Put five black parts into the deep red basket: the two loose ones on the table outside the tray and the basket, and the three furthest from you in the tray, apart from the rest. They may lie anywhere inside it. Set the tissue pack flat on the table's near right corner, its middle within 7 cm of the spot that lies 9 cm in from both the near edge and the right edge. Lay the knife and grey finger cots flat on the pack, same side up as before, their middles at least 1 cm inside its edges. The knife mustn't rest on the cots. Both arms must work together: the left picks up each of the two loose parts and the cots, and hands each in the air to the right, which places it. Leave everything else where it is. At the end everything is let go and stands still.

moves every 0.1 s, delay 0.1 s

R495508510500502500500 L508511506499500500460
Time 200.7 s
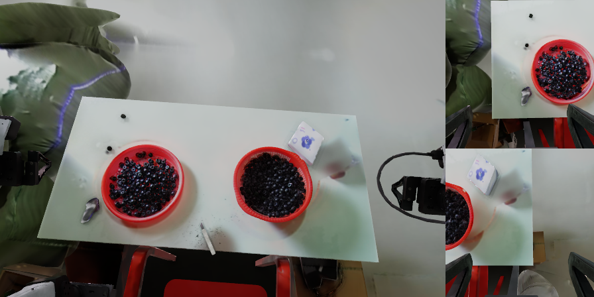C565 R608649295501588547600502494098 L393647310505587549600499493098

R490516519499504500500 L516521513498500500460
R486521527499506500500 L522528517497499500460
R485524529498509500500 L521530518496497500462
R486524529499511500500 L520531518496496500474
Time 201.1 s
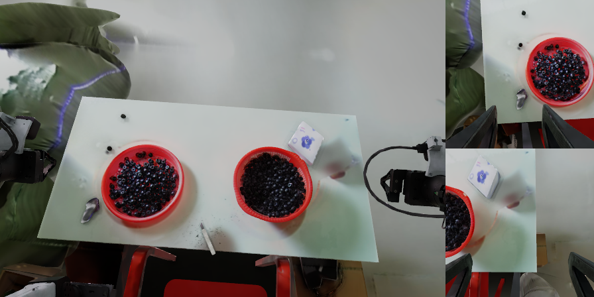C565 R604655303502589546600501493098 L400656314507589546599498488029

R491517520499510500500 L513523514497495501492
R491517520499510500500 L514523513497495501500
R489517525500510500500 L516524516498496501500
R486523529500510500500 L520530519497497500500
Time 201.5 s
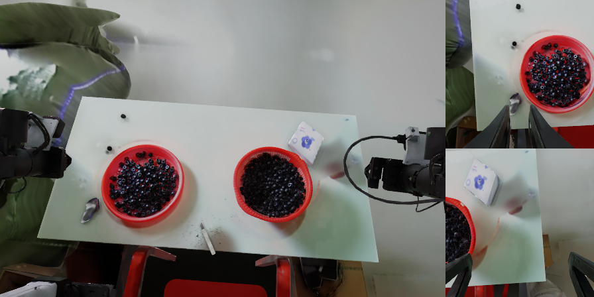C565 R600661311505589545599501487098 L407664319506590543599499489022

R490520522499509500500 L514524514497496500500
R490518521499509500500 L515524514497496501500
R489517525500509500500 L517524517498496501500
R486521530500510500500 L521530519497497501500
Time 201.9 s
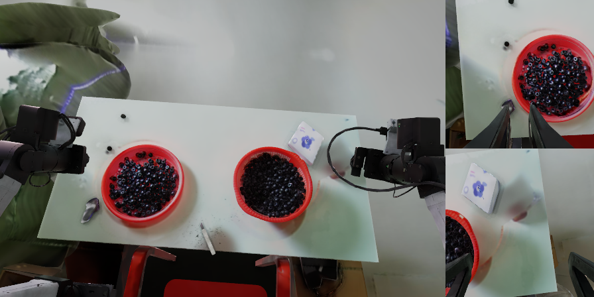C565 R595671319508591541598501480098 L414674324505592539599499490022

R489515524501509500500 L515525514497497501500
R489511526502509500500 L515524514498497501500
R488509529504509499500 L517524517499497500500
R485512535504509499500 L522531518497497500500
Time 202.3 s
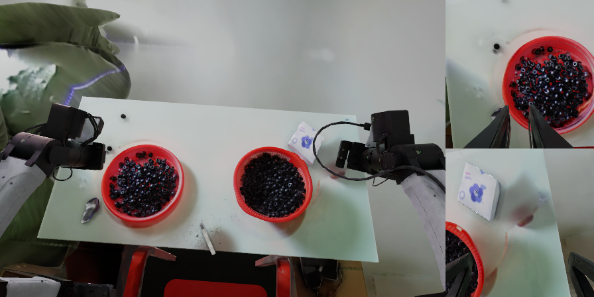C565 R591679326511592538596500473098 L421683329504593537600499490022

R488507529504508500500 L516527513496497501500
R488505530504508500500 L516526513497497501500
R486504534505509500500 L518524518499497501500
R483508539505509500500 L522528521498497501500
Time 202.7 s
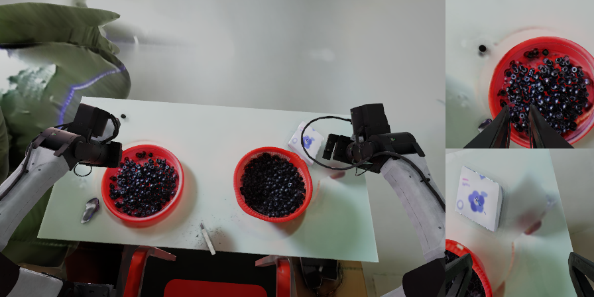C565 R588684333513592536595499468098 L426692332503595532600500491022

R486507531504508500500 L518521517
R487507531504508500500 L518517521501497500500
R485506534505509500500 L521514526503497499500
R482510538505509500500 L524519529502498499500
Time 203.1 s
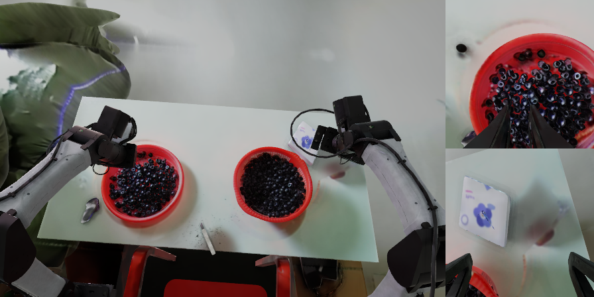C565 R584691342516592535593499462098 L432702336502596528600501491022

R486509529504507499500 L519516522
R487510528504508499500 L513513519
R488507530504508499500 L509508518503498499500
R487508530504507500500 L508508518503498499500
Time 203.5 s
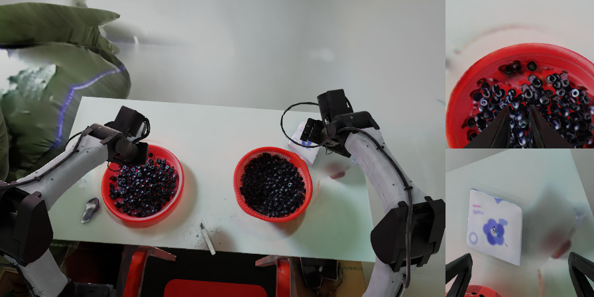C565 R580698351518592534590498456098 L436710340501597525600501492022

R488509525503506500500 L507508515503499499500
R491505520503506499500 L507505514503499499500
R493502517504505499500 L506500511503499500500
R496502515505504499500 L505498510
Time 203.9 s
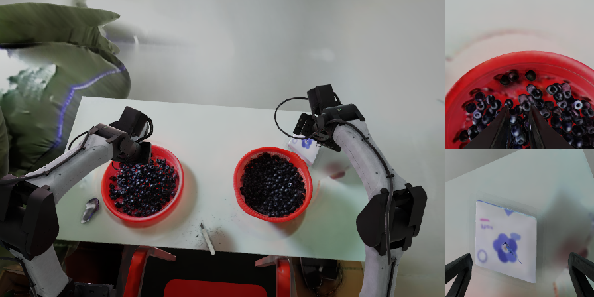C565 R578702356520593532588497453098 L437714341501597525600501492022

R497502513504503500500 L505495510503499499500
R497502514504502500500 L505494511504499499500
R497502514504502500500 L505494511504499499500
R498502514504502500500 L504494511504499499500
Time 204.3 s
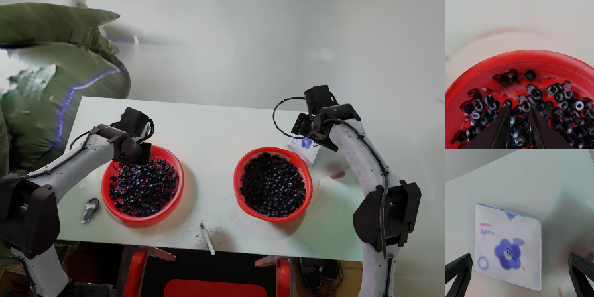C565 R578705357520593531588497452098 L437713342502597525600500492022

R498501514505502500500 L503496508
R498499513505502500500 L502498504
R499497511504502500500 L501500502
R499497509503502499500
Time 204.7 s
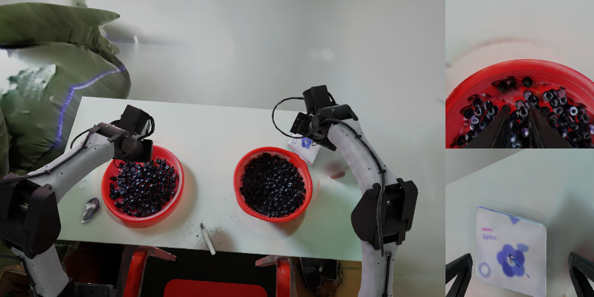C565 R578706358520592533588498452098 L438712343502596528600500493022

R499496509503502499500
R500495509504502499500
R500494508504502500500
R499495506503502500500
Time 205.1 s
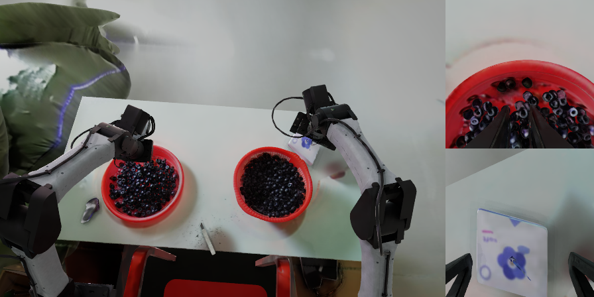C565 R578706359521592533587498452098 L438713343502596528600500493022

R499496505
R499498503
hold
hold
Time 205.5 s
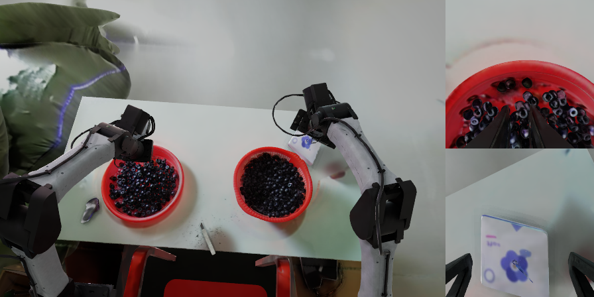C565 R578705360521591535587499450098 L438713343502596528600500493022

hold
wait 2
R495504498 L503506501
R492509496 L506514502500499500500
R490515492 L507519501
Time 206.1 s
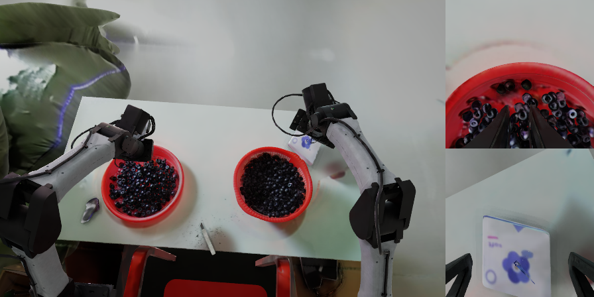C565 R576705362521590537587501450098 L439714345502596529600500493022

R491520486497500499500 L507522498498498501500
R496516486496500499500 L504516496498498501500
R500508489497501499500 L501511496
R503503492 L499511496
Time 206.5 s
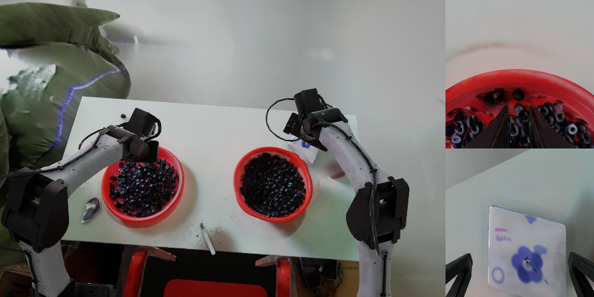C565 R573709360521591536587500451098 L441718346502596529600500494022

R504503493 L498514497
R504503493 L497514495
R504503493 L496515494497500501500
R503501494 L496515494497500501500
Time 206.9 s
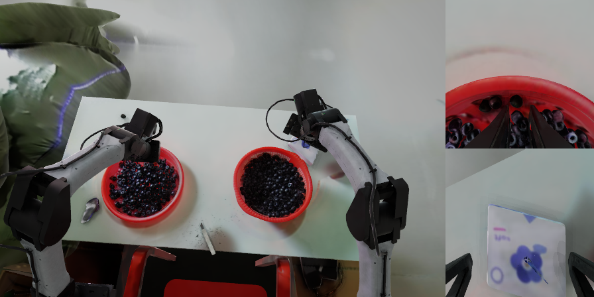C565 R574711359521591534587498450098 L442720347503595531600499494022

R502498497 L496516494496500501500
R501495499 L495516494496500502500
R501494499 L496513496497500501500
R501494499 L497509499
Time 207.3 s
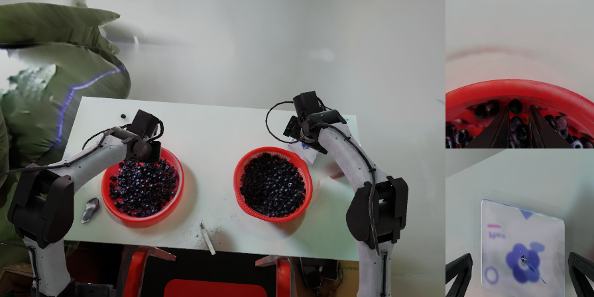C565 R574712358522592534587498450098 L442723347502596529600500494022

R501494500 L497506501
R500493501 L497505500
R500493501 L498502501
R501494501 L498501501
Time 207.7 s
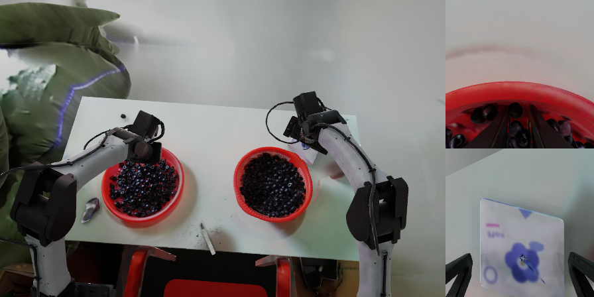C565 R574711358522592534587498450098 L442724347502596528600500494022

R501496500 L498501501
L498501501
L498501501
L498501501
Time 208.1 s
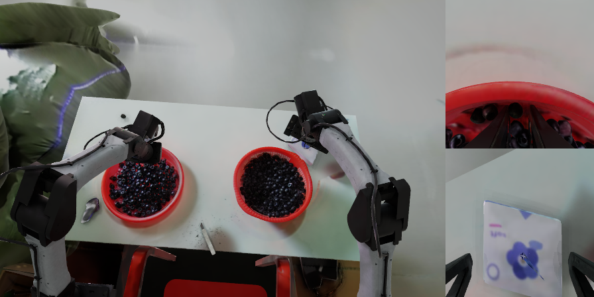C565 R574710358521591535587499450098 L442724347501596528600500494022

R501502500 L498501501
L498501501
L498501501
L498501501
L498501501
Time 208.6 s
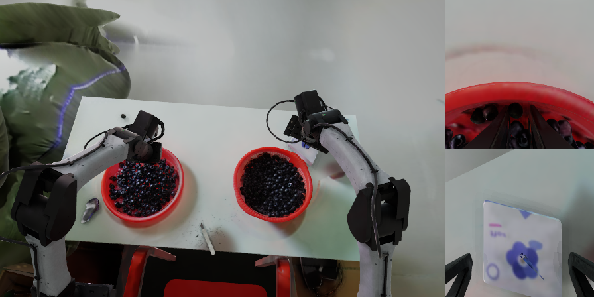C565 R574710358521591535587499450098 L442724347502596528600500494022

L498501500
hold
L498501500
R504504500
R509506501
R508509502
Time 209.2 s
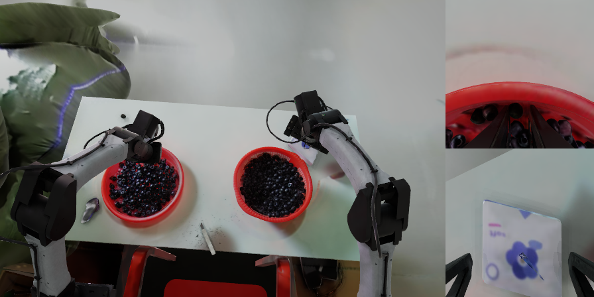C565 R574711358522592534587498450098 L442724347502596528600500494022

R508509505 L498501500
R506510507
R505514506
R504514504
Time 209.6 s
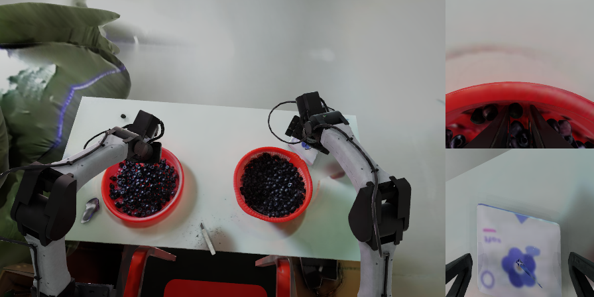C565 R575711359521591536586500450098 L442724347502596528600500494022

R505518504
R505521504
R505523504
R505526504497499499500 L498501500
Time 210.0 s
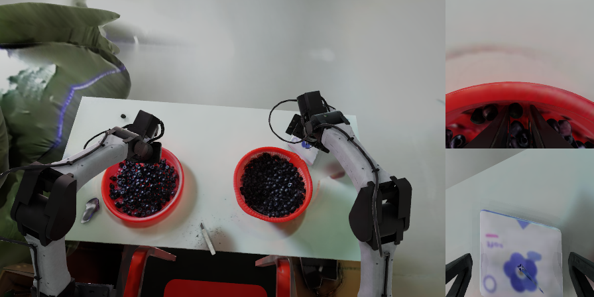C565 R576711361521590538586501450098 L442724347502596528600500494022

R505529505496499499500
R505530504496499499500
R504526504496499499500 L499501500500499501485
R503520504 L499501500500499501485
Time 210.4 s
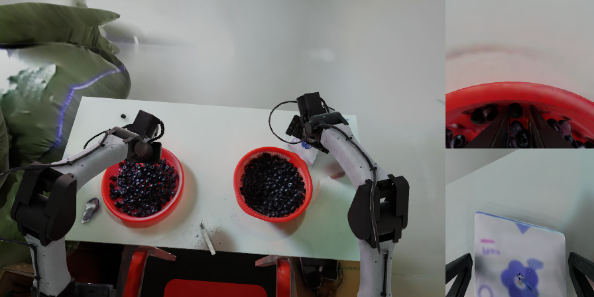C565 R576715361522591536586500450098 L442724347502596528600500494012

R503516504 L499501499499500501495
R503515504 L500501498
R503515504 L500501499
R503515504
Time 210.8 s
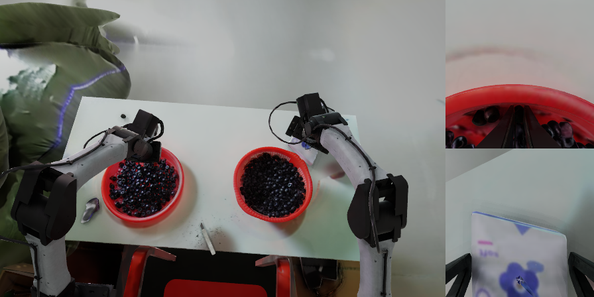C565 R577716361522591536586499450098 L442724347502596528600500494011

R502512504
R501506503
R499501503
R499498503
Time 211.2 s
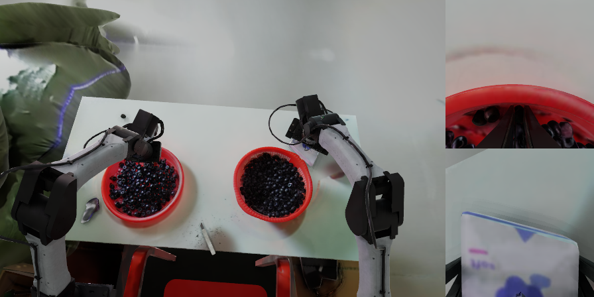C565 R578719361522591534587497450098 L442724347502596528600500494011

R498499502
hold
R498501500
hold
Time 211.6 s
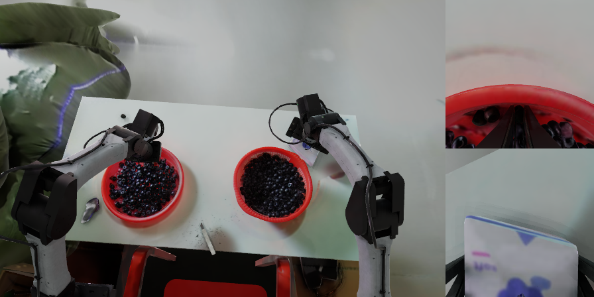C565 R578719362522591534587498450098 L442724347502596527600500494011

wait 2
R499500500500500501479
R499500499500500501479
R499500500500500501487
R500500499500500500491
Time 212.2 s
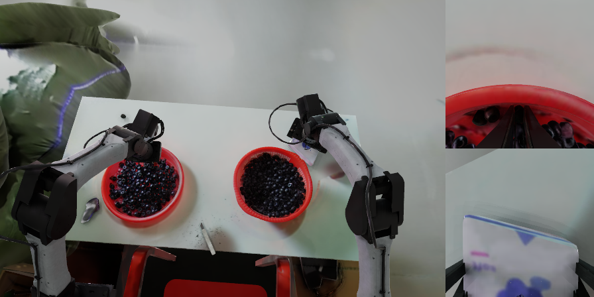C565 R577719362522591535587498450087 L442724347501596528600500494011

R500500499500500500491
R500500499500500500491
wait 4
R500492493 L500488499
R501483488 L500475498
R508478477500501500490 L503460499
R514473468500502500490 L508448501504501497490
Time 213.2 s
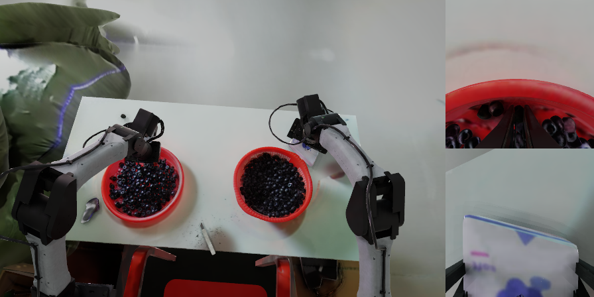C565 R578719359522592533587497451087 L440722346498597524600503494011

R518468467502503500490 L510441503506502496490
R525467471504504500490 L524441501509506494490
R531467474505505500490 L538442500512510492490
R534470473504505500490 L546447494512513492490
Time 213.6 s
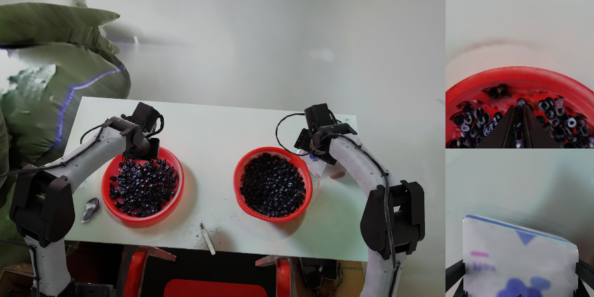C565 R584715347522592531585497448087 L444713345499597524600503491011

R526475481504503500490 L537457494509510493490
R520479477504502500490 L536460494509510492490
R517482471504502500490 L539460493509512492490
R519483462502502500490 L545457491510514491490
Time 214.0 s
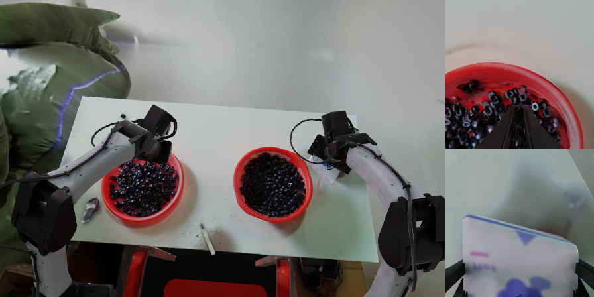C565 R591713339523592531583497445087 L454710341503596527598503481011

R516482472503502499490 L541458494510512491490
R513484472504502499490 L541456494510512490490
R511488468504502499490 L543455493510513490490
R512490459502503499490 L548454491510514489490
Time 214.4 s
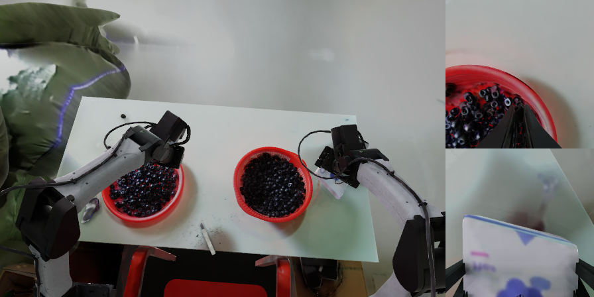C565 R594712328523592530582498443087 L465707338508595530595502470011

R511488470503503499490 L542456492509513490490
R510489471504504499490 L542457491508513490490
R509491467504505499490 L543458491508513489490
R510493459503505499490 L548458489508515489490
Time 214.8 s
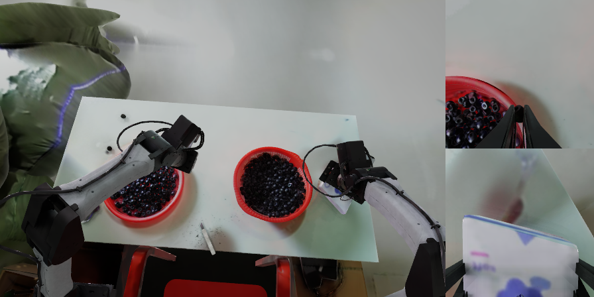C565 R596712314523593529581498442087 L478701335516592535590501457011

R509492470504505499490 L541464489507513490490
R508493473504505498490 L542467488506513491490
R509496471503505498490 L543471487505514491490
R510498465503505498490 L549472486506516491490
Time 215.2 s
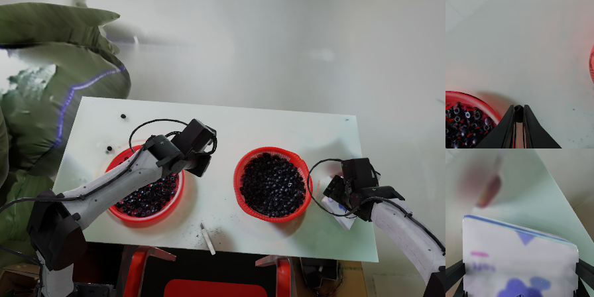C565 R597713303524593529580499440087 L490695332525589539585499447011

R509496474503505498490 L540480486504514493490
R508500482504504497490 L540484485503514494490
R508505486503504497490 L543484486503515493490
R509509483502503497490 L549482484504517492490
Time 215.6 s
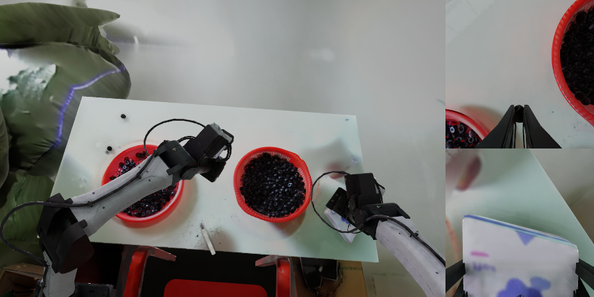C565 R598715298524592530579500438087 L499693329530587539579500438011

R508505487502503497490 L541483485503514493490
R507502493502503497490 L541485484503515493490
R507502497503503497490 L544487484503515493490
R507503497503503497490 L549489482504517492490
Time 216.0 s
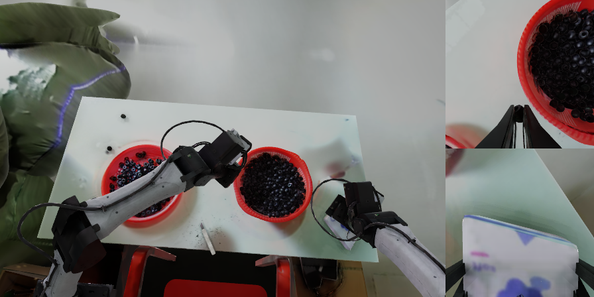C565 R598718295524592531579500438087 L511693325537585538571500429011

R507503495501502497490 L541489483503515493490
R507500496501502497490 L539492483503515493490
R507500495500502497490 L542493484503515493490
R507500495500502497490 L546495483503516493490
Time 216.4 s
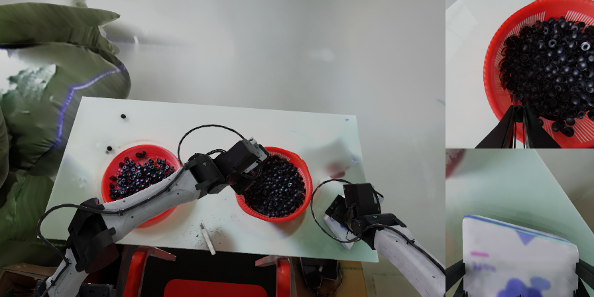C565 R599719295524592531578501438087 L523695322544582536562502421011

R506500495500502497490 L538495483502514494490
R506500495500502497490 L530499485501512494490
R506500495500502498490 L524500490501510494490
R504500497 L522500492501509494490
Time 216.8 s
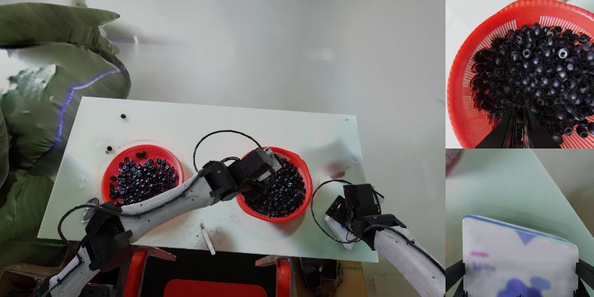C565 R599719295526591531578500438087 L531700319549580534554503416011

R503500498 L519500491500508495490
R502500499 L517498491500507495490
L515495492500506494490
L512494493499505494490
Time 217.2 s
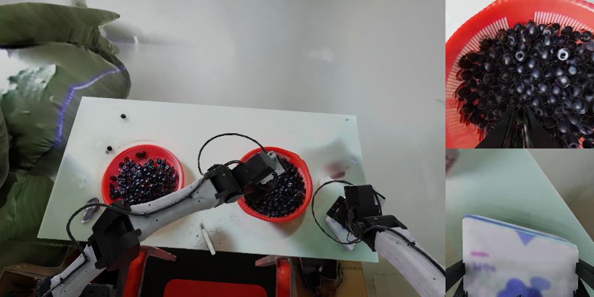C565 R600719294526591531577499437087 L534704319551579534552503415011

L509497492498505496490
L507502491498505497490
L508504491498505497490
L507505491497505498490
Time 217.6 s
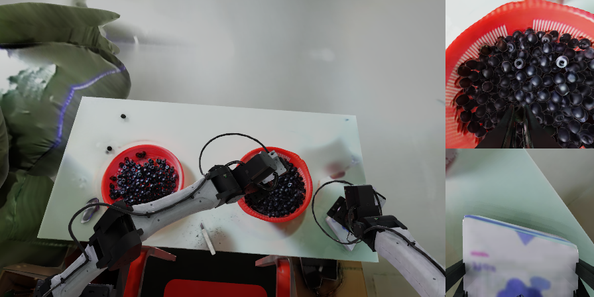C565 R600719294527591531577499437087 L536704319552578535552503415011

L505504489497505498490
L505501490497504498490
L505497490497504498490
L505495490498504498490
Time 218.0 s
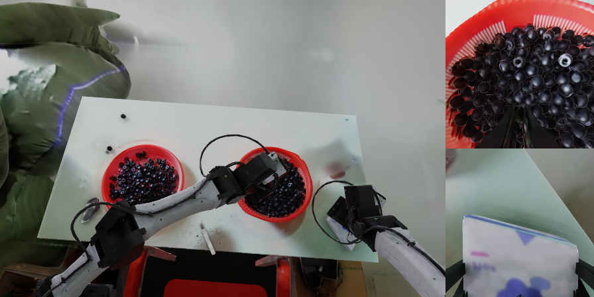C565 R600719294527591531577499436087 L536707319552578534552503414011

L505495490498504497490
L505494490498504497490
L504494491498504498490
L504492493499503498490
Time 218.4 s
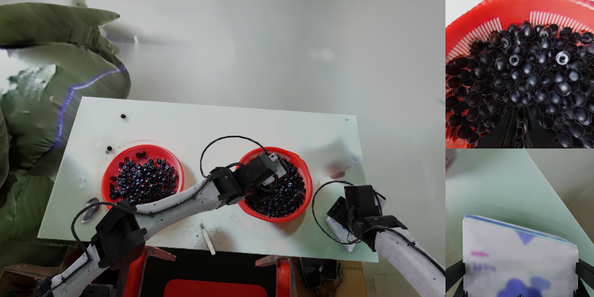C565 R600719294527591531577499436087 L537708317553579532550501413011

L502491496
L501492498
L500492500
L500491501
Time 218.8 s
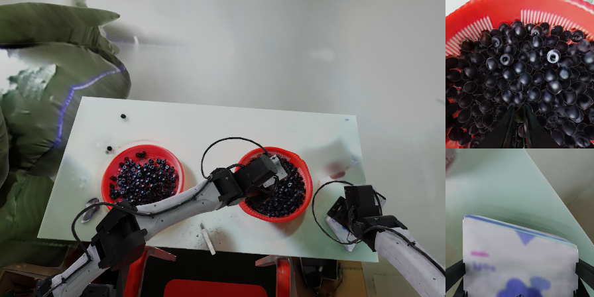C565 R600719294527591531577499436087 L537708316554579530548500413011

L500491501
L500491501
L500492501
L500492501
L500495501
hold
